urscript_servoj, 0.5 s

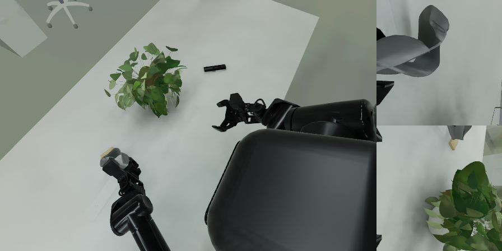R joints 56 -8 -24 -134 -8 22 29, 266 -328 202, 80 22 -56, 27 -96 1, 107. L joints -9 10 -26 -86 29 43 9, 518 45 99, 65 -34 -68, -31 -94 17, 41. Camera 183 43 954, 19 -34 -92, -87 -50 0
servoj([0.9762, -0.1392, -0.4136, -2.3467, -0.1413, 0.3883, 0.5118]) # right
rq_move(0) # right
servoj([-0.1645, 0.1711, -0.4517, -1.4988, 0.5059, 0.7463, 0.1580]) # left
rq_move(158) # left

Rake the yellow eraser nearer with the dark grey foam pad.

servoj([-0.5731, 0.0107, -0.6063, -0.7423, 0.5582, 0.4245, 0.0333]) # left
rq_move(255) # left
